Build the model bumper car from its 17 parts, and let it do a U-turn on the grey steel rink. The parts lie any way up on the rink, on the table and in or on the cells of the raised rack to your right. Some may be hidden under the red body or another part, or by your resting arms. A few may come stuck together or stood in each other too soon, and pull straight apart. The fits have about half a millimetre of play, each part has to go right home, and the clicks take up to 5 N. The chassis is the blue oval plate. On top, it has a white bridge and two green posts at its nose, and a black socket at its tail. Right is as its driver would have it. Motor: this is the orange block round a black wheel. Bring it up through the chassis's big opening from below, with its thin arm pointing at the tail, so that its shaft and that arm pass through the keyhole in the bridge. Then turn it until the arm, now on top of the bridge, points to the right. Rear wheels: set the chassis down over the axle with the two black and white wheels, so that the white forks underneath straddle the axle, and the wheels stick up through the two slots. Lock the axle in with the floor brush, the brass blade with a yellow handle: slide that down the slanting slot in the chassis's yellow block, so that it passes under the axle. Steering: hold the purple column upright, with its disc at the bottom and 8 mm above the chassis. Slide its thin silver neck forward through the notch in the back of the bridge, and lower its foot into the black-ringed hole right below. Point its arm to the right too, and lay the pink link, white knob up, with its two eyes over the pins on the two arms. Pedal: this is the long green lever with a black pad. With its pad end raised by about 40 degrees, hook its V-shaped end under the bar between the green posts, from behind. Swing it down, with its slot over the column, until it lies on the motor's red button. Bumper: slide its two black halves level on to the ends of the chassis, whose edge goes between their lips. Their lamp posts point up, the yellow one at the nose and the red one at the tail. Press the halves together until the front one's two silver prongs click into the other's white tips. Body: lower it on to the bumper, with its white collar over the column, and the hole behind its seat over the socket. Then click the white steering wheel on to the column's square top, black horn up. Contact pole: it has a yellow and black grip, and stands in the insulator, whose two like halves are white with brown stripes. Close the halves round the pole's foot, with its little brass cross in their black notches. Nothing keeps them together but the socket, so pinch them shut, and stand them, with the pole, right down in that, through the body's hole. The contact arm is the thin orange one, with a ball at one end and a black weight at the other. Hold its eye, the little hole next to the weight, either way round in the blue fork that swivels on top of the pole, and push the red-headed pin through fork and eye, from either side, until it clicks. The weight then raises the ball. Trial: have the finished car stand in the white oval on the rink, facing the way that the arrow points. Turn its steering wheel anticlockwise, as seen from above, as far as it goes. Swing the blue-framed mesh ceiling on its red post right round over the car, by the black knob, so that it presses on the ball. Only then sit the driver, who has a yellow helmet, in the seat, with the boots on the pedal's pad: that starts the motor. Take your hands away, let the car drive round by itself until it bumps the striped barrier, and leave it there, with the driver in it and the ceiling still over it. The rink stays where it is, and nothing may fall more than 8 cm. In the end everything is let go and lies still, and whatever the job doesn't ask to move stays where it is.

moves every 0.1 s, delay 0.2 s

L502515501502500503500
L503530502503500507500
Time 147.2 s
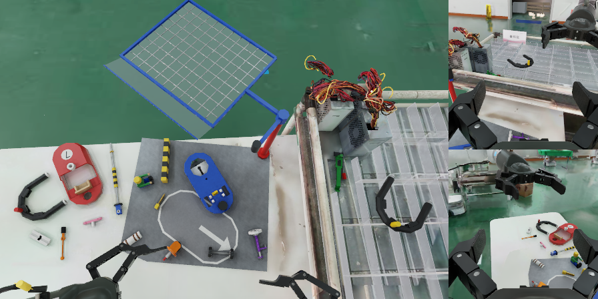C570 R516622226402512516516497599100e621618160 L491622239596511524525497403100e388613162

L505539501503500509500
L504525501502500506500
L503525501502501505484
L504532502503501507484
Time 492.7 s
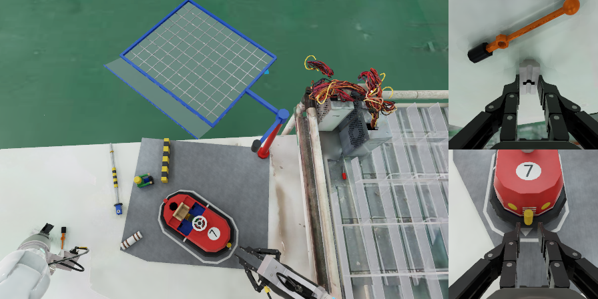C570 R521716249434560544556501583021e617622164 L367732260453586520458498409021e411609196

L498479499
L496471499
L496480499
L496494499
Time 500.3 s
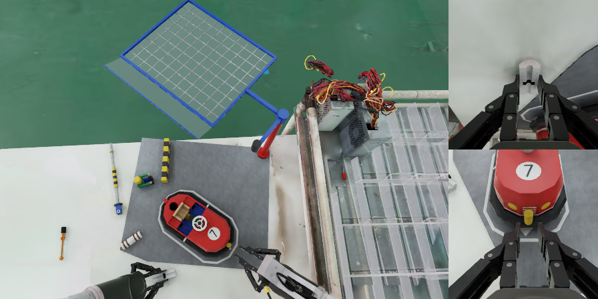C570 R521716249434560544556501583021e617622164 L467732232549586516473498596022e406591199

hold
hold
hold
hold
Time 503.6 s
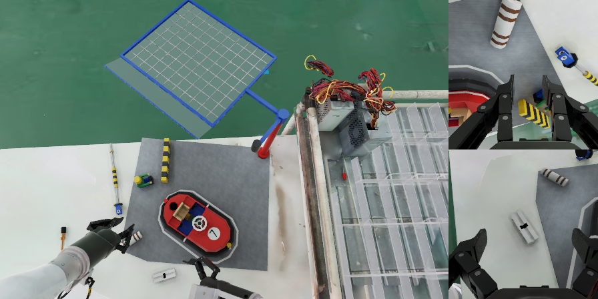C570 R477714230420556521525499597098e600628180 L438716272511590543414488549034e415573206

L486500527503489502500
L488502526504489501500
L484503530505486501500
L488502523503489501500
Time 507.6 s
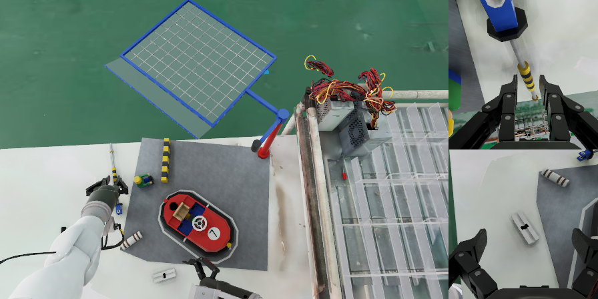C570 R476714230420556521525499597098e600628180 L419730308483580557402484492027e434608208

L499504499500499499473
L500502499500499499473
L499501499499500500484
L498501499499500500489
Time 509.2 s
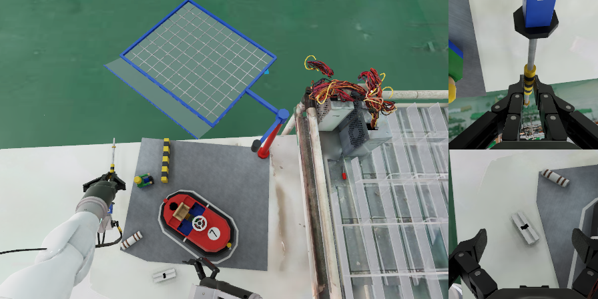C570 R476714230420556521525499597098e600628180 L419722308483580557402485491012e429601209

L497501499
L498501499
L498501499
L498500499
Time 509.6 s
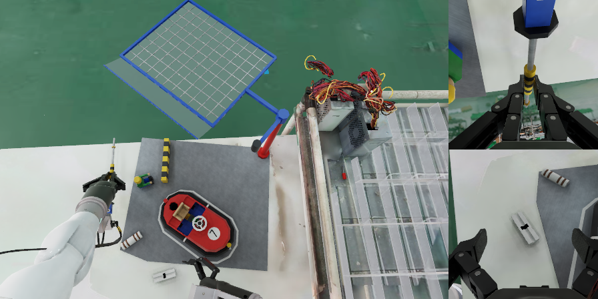C570 R476714230420556521525499597098e600628180 L419722308483580557402485491012e429601209

L498501499
L498501499
L498500499
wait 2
L498500500
L498500500
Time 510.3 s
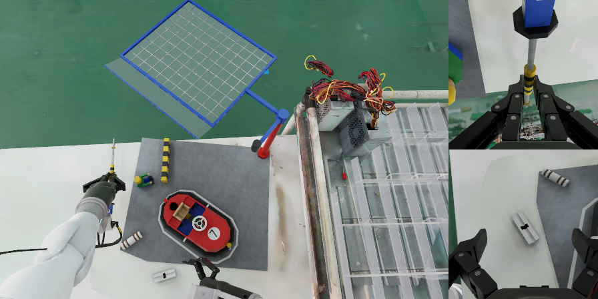C570 R476714230420556521525499597098e600628180 L419723308483580557402485491012e427599208

L503491486501508503490
L507482473503515505490
L507476468503522508490e443476477
L508472470504524508490e442480471
L507471480504524507490e452482472
L500477488502521506490
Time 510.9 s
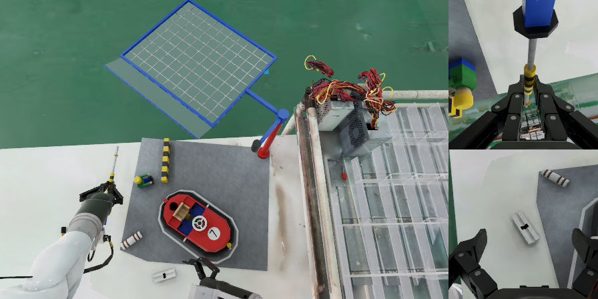C570 R476714230420556521525499597098e600628180 L422717297490578562403478513012e415593204

L500485486500519505490
L504490480500518504490
L507495473499518502490e474492474
L508497469498519502490
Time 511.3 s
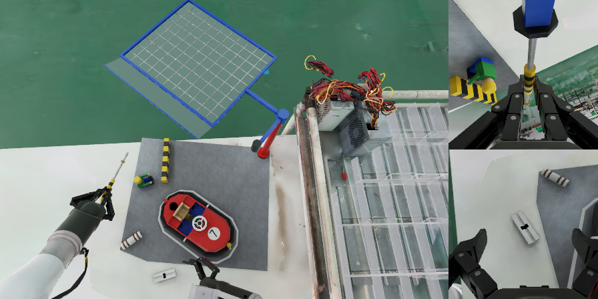C570 R476714230420556521525499597098e600628180 L424710291503576564413470539012e401587195

L509499467497517500490
L511501465497517499490
L508501473498512499490e488496484
L505502473498510500490
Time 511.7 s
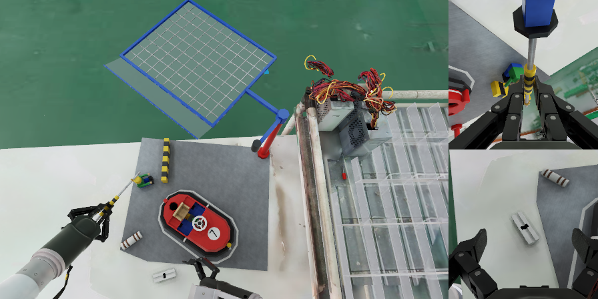C570 R476714230420556521525499597098e600628180 L428709278519579559427471562012e393583187

L509503469498510499490
L511505466497511498490
L510505465497511498490
L510504466498511498490
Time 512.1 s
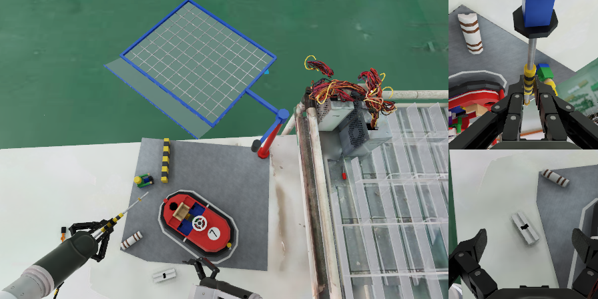C570 R476714230420556521525499597098e600628180 L431711266528580553437474573012e389582181

L509504464498510498490e496494494
L505503476498506499490e500493500
L507501478497504497490
L513502471498508497490
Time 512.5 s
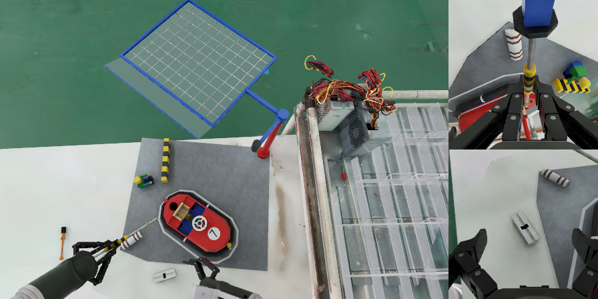C570 R476714230420556521525499597098e600628180 L434712253536581546447477582012e386581177

L511505464498509498490
L504505475498505499490
L507506475497507498490
L510508471497510497490
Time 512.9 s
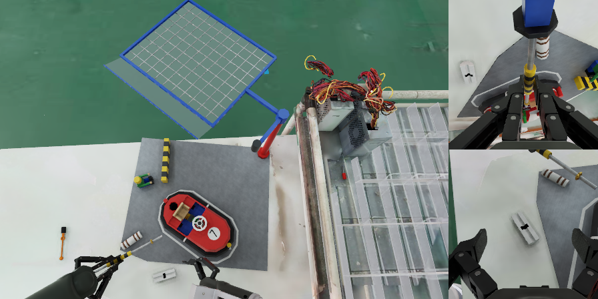C570 R476714230420556521525499597098e600628180 L438713242543581540455481587012e385581176

L510511467497510497490
L508508476498507497490e504505508
L506508483498506497490e507507511
L505509488498504497490
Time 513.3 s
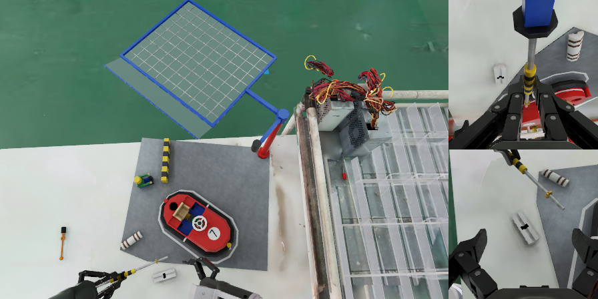C570 R476714230420556521525499597098e600628180 L441717231550581531466485593012e386583176

L505509487498504497490
L505507488498504497490
L505505492499504498490
L504503495
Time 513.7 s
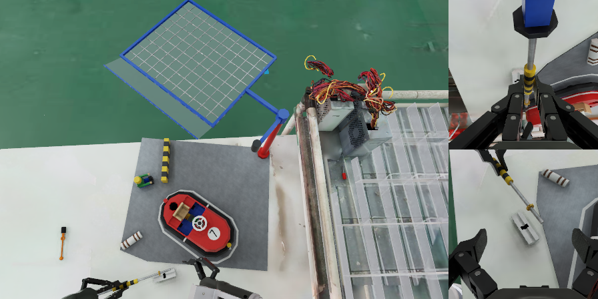C570 R476714230420556521525499597098e600628180 L442720226555579527470489595012e388587179

L502504498
L501506499
L502508499
L502507500
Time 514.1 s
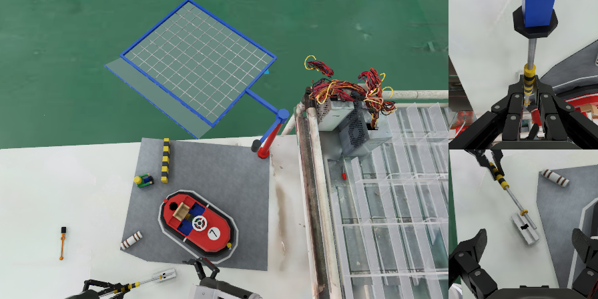C570 R476714230420556521525499597098e600628180 L443722225556579525472489595012e388589180

L502505500
L501502500
Le503501505
Le503500505
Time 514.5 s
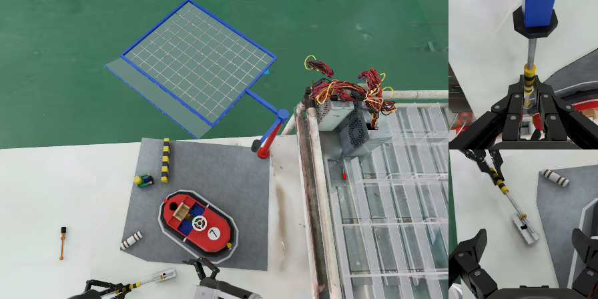C570 R476714230420556521525499597098e600628180 L443724225556579525472490596012e389591180

hold
hold
hold
hold
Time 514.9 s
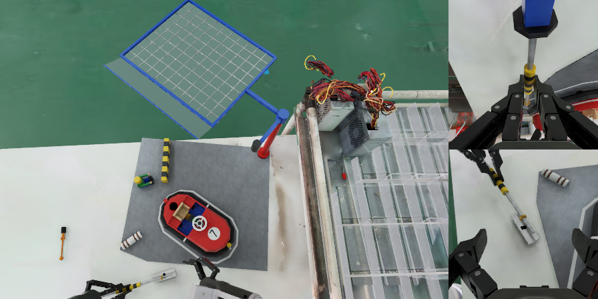C570 R476714230420556521525499597098e600628180 L443724225556579525472490596012e390592181

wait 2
L501503501
L501506501
L502508500
L502508501499501500490
L501504501
L502504500
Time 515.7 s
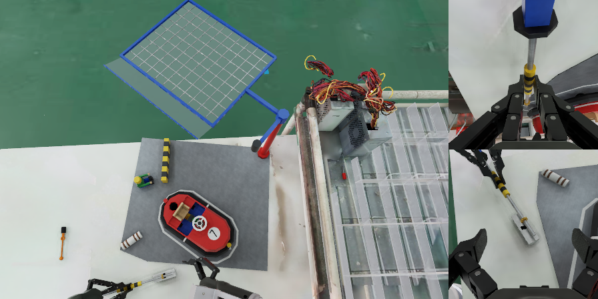C570 R476714230420556521525499597098e600628180 L443727225556579524473490596012e391594182

L501507499
L501505499
hold
hold
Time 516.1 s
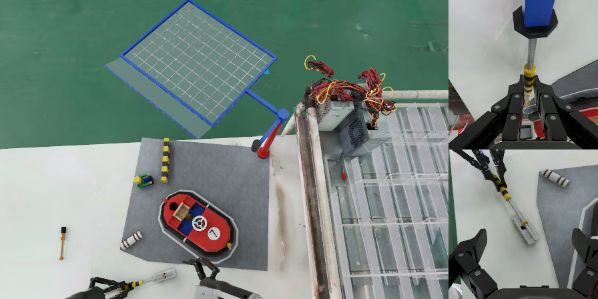C570 R476714230420556521525499597098e600628180 L444728226556579524473490596012e392595183

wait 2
L500502499
L500504499
L499505500500499501490
L500504500
